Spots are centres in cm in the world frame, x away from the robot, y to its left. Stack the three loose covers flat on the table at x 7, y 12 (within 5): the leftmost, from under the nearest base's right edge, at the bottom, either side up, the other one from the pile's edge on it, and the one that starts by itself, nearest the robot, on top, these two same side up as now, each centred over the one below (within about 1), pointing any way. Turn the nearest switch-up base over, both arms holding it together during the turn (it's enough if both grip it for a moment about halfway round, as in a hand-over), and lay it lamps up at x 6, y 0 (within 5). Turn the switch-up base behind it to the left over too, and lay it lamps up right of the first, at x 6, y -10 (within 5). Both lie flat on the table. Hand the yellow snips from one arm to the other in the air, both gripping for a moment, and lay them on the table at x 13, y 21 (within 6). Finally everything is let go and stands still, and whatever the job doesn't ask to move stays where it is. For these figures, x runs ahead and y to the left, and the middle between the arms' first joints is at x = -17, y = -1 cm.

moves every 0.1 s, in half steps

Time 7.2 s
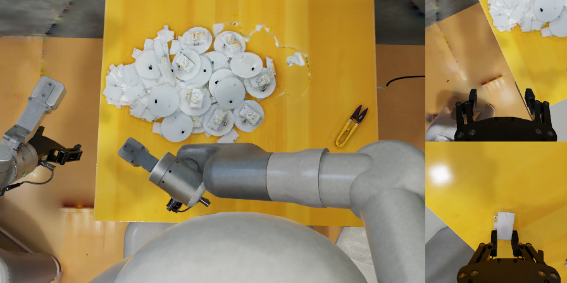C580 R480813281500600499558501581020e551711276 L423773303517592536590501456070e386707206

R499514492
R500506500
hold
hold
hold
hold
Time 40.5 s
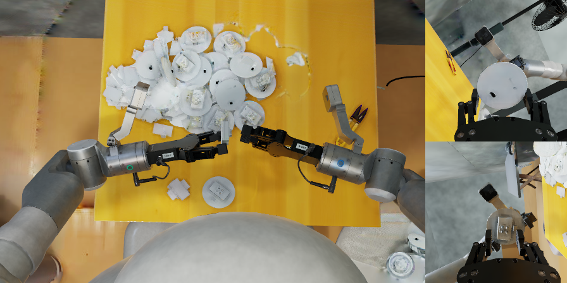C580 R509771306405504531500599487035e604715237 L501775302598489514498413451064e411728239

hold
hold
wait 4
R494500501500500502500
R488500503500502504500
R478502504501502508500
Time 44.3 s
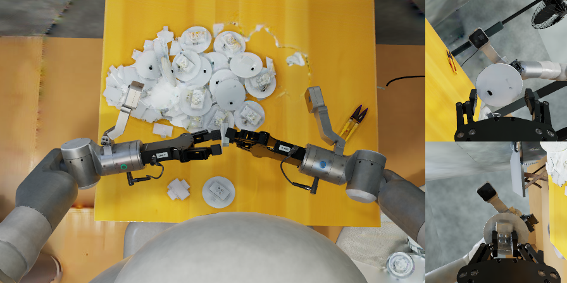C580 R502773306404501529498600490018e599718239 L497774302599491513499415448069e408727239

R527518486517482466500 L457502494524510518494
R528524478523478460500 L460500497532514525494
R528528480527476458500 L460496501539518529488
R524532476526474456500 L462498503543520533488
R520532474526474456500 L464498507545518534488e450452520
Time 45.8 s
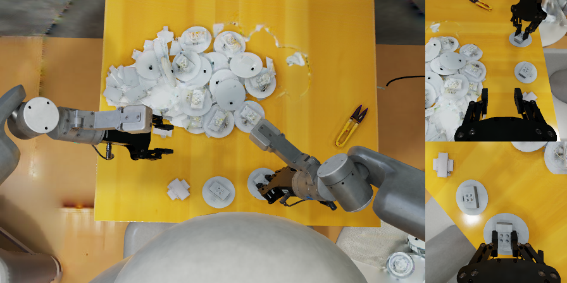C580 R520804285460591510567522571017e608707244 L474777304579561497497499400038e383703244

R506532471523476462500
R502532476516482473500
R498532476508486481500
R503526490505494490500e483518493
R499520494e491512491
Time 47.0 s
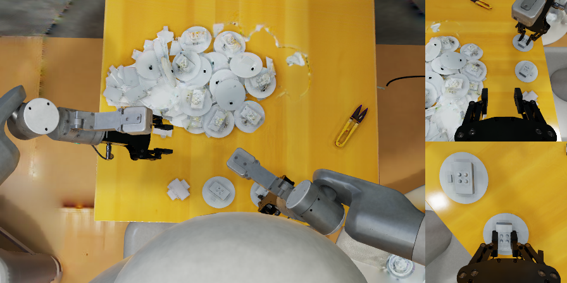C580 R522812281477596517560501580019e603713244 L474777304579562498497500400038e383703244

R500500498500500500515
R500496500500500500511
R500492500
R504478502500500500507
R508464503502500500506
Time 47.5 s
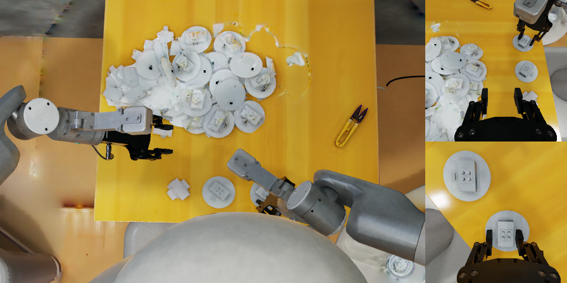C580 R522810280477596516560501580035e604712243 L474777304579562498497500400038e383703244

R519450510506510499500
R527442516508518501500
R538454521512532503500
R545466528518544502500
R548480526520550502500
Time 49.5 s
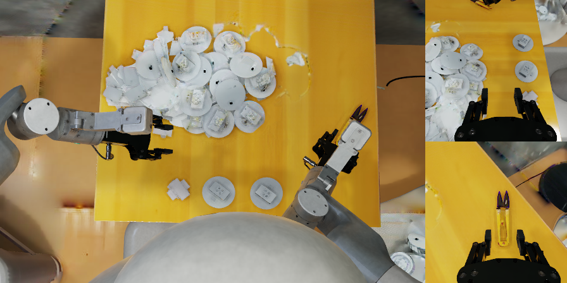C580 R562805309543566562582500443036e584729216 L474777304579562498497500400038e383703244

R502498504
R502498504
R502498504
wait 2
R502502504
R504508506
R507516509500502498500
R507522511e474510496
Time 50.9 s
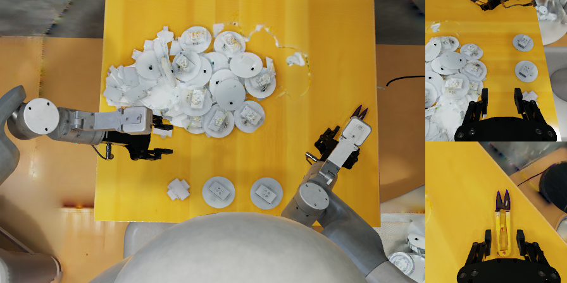C580 R564812312544565562582499442036e579731217 L474777304579562498497500400038e383703244

Re487504491
R500500502502500500495e487504491
R499506494500502500495
R499504494498500500492
R498500496498500500492
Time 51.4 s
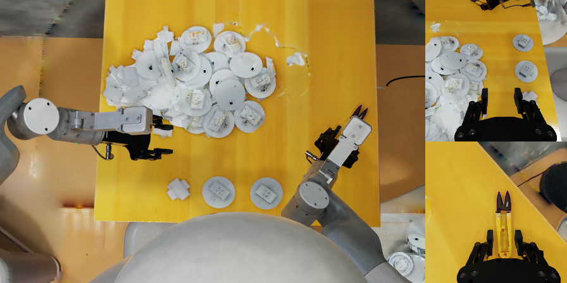C580 R564812313544565562582500442029e578731216 L474777304579562498497500400038e383703244

R500500498500500500492
R500502498500500500492
R500502500500500500492
R500500500500500500492
R500500500500500500495
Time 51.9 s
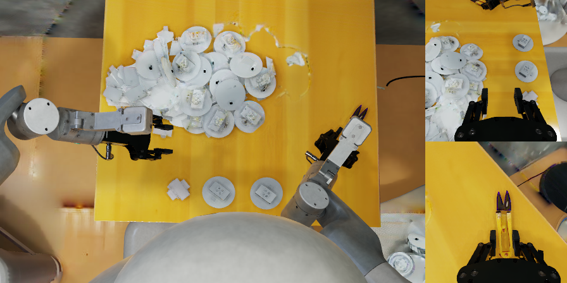C580 R564812312544565562582500442023e578731216 L474777304579562498497500400038e383703244

R500500500500500500495
R500500500500500500506
hold
hold
hold
R500494500
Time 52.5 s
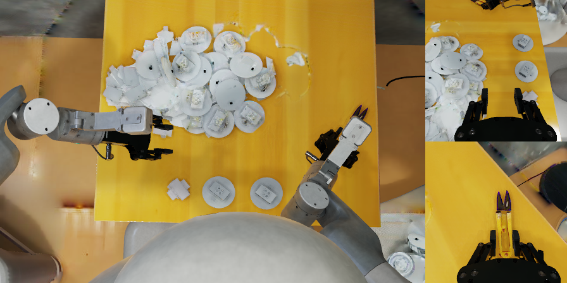C580 R564812312544565562582500442023e579731215 L474777304579562498497500400038e383703244

R500488500
R494474499500492500500
R488464497500484500500
R475456494500468500500
R463450493500456500500e559468467
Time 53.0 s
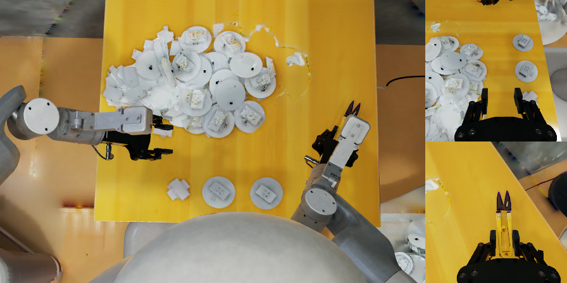C580 R560804312533565569590500457023e586727212 L474777304579562498497500400038e383703244

R459450491500448500500e568460470
R457454490500444500500
R455462490500442498500
R449470488500442498500
R443480491502442498500
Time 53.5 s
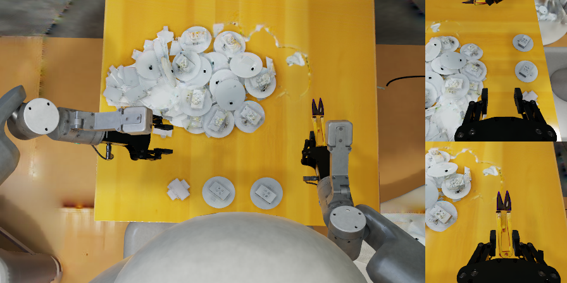C580 R546795309494565575600500508023e603716211 L474777304579562498497500400038e383703244

R439486495502442500500
R437490495500442500500 L502502500
R440490499502442498500 L506504498
R440490499502444498500e515488533 L514508497
R440492499502444498500e507494536 L520510496
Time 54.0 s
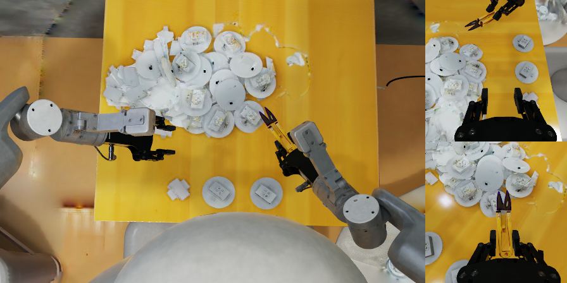C580 R527793306455565561581501559023e610711220 L476778303579562498497500400038e384704244

R440492499502444500500 L526512496
R442492501502444498500 L526514496
R442492503502444498500 L526514496498502500500
R436490505502444500500 L526514496
R436490505504444500500 L526514498
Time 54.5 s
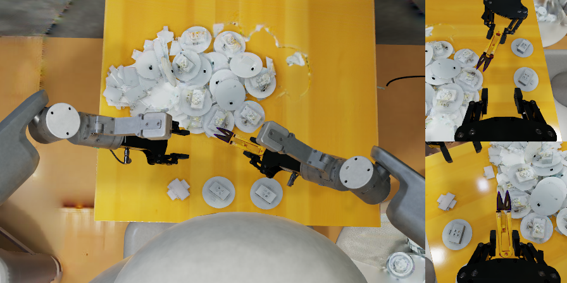C580 R511792302430566528539501592023e608712233 L482781302579562496496499400038e387707246

R434490506504444502500 L526512500
R444490507502452502500 L522510500
R453490508504460500500 L518510498
R469492509504474500500 L510508501
R481494508502486500500 L506504501
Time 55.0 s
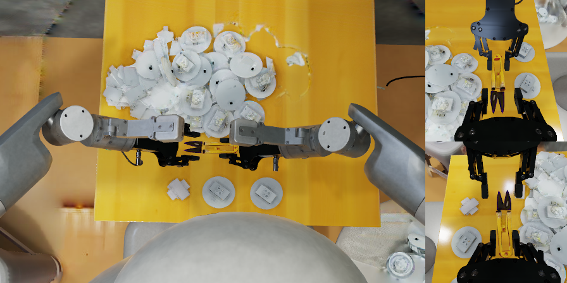C580 R500791302424565503504500600023e600714247 L487784301579562496496499400038e389710247

R494498504500494500500
R496498504e494506499
Re498506494
hold
hold
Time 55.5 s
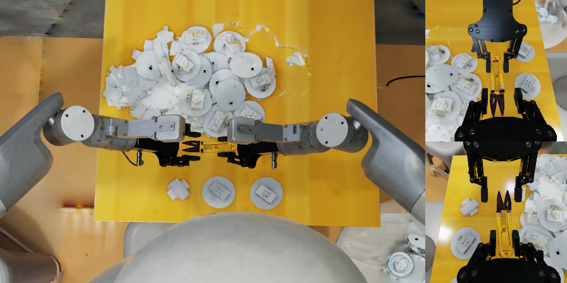C580 R499790302424565501502500600023e599715248 L487784301579562496496499400038e390710247

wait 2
L504504502
L506508501
L512514503
L518520504
L520522502
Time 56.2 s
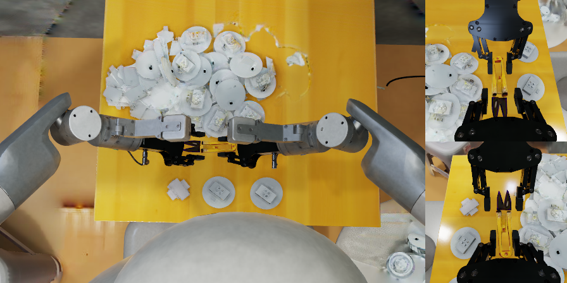C580 R499791302424565501502500600023e599715248 L489788302578562497496499400038e392712248

L518522500
L512514501
L508508499
L502504502
L502500500
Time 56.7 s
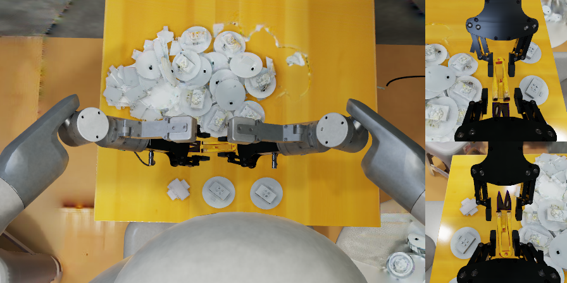C580 R499791302424565502502500600023e599715248 L491791302578562497496499400038e395714249

L500498500500500500495
L500498500500500500495
L502498500500500500492
L502498500500500500492
L500498500500500500492
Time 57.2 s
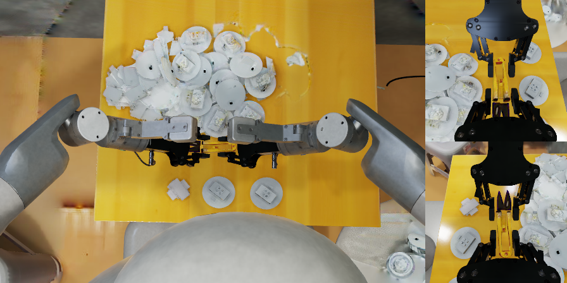C580 R499791302424565501502500600023e599715248 L491791302578562497496499400028e395714249

L500498500500500500492
L500500500500500500492
L500500500500500500495
L500500500500500500495
L500500500500500500506
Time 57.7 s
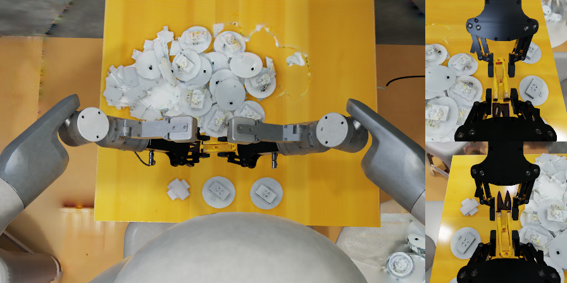C580 R499791302424565501502500600022e599715248 L491791302578562497496499400027e395714249

hold
hold
hold
R502500500500500500516
R502500500500500500516
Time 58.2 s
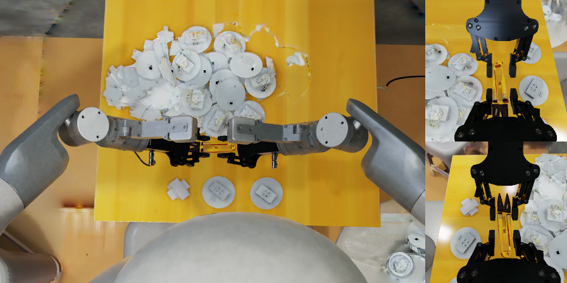C580 R499791302424565501502500600031e599715248 L491791302578562497496499400025e395714249

R500500500500500500511
L500500500500500500506
hold
L500500500500500500506
L500500500500500500506
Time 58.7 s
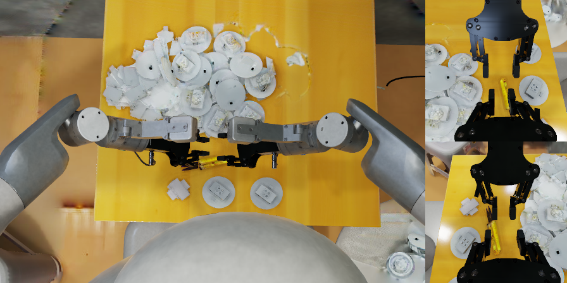C580 R499791302424565501502500600037e599715248 L491791302578562497496499400019e395714249

hold
L500500500500500500506
hold
L500500500500500500522
L500498500500500500524
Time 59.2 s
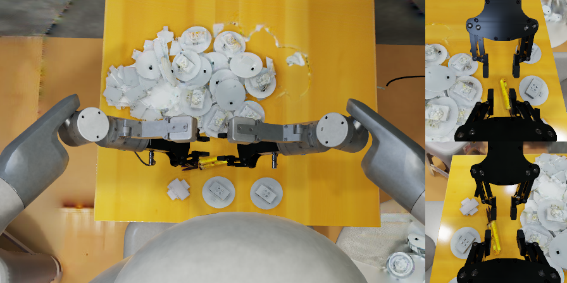C580 R499791302424565501502500600037e599715248 L491791302578562497496499400029e395714249

L500498500500500500515
hold
hold
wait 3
L498498498506500501500
L496496498512500503500
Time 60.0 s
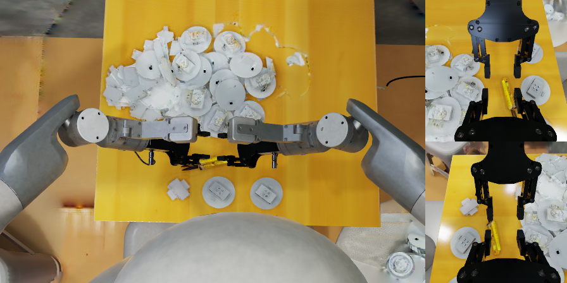C580 R499791302424565502502500600037e598715248 L491790303578563499497503400037e393713248

R500506500496498496500 L493496491525502506500
R502510500493494493500 L489494487537502507500
R500516502489490487495 L486490479547502508500
R500522502484488481495 L484490475553502510500
R499522506482486479492 L488488471551504510500
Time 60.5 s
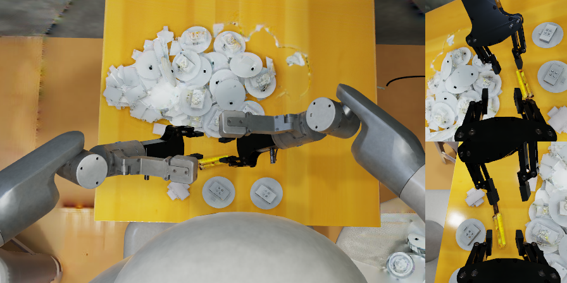C580 R500795301432573488495512599032e593715255 L488787302573564526494544410037e386708239

R499524506482484477492 L488490471551504510500
R499526508482482475494 L486490473553502512500
R499526506482482477500 L484492471551502512500
R499522508484486479500 L488492473543502508500
R499520506486488481500 L488496477537500507500e499502466
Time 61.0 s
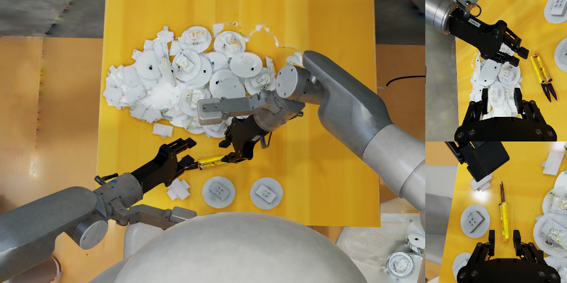C580 R501802301451580466486531594026e579713268 L484782299567551554487580441037e382705231

R499512506491492489500 L493498483525500506500e502506474
R499506506495496492500 L497504484512500503500
R500504502 L499502492506500501500
Re495492510 L499506494
Re499492508 L502504496
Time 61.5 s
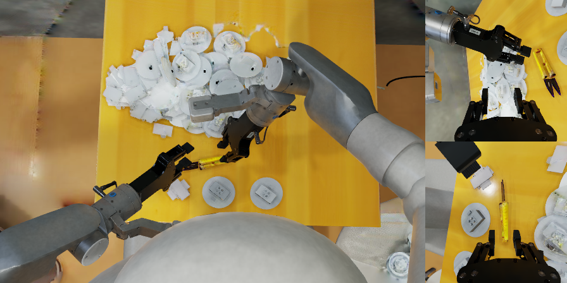C580 R500803301456581462484535592026e573712272 L483782297566547559485585449037e382705228

R502500504 L502504496
R502500504 L500504496
L500504496
hold
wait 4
R500504498
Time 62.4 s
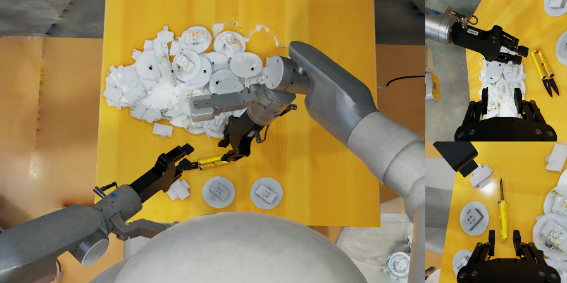C580 R501804302456582462484535593026e573711273 L483782297566547558485585449037e382705228

R500508498
R499518492
R499528488
R501530484
R501528486
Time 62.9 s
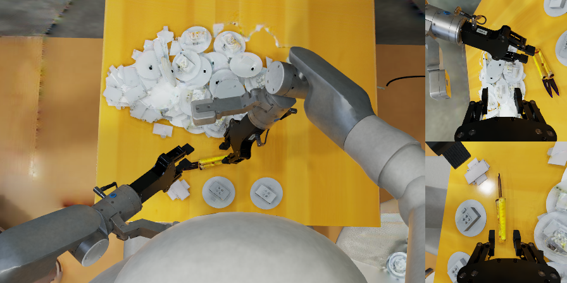C580 R501809301456582463485534593026e572713272 L483782297566547558485585449037e382705228

R499522488e490498505
R499514490e495496506
R502506498
hold
R498500498500498500492
